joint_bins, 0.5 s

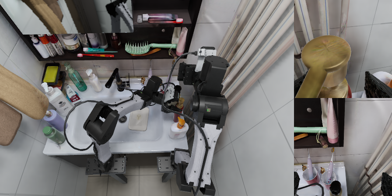R joints -10 64 108 -65 -4 -2, 265 -222 483, 93 -8 -37, -9 -100 0, 94. L joints -40 103 68 1 56 30, 254 -208 197, -19 -93 -31, -98 20 -1, 56. Camera -160 -32 946, 53 -1 -85, -2 -100 -1

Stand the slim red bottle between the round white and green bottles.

128 128 128 128 128 128 255 128 128 127 130 128 127 156
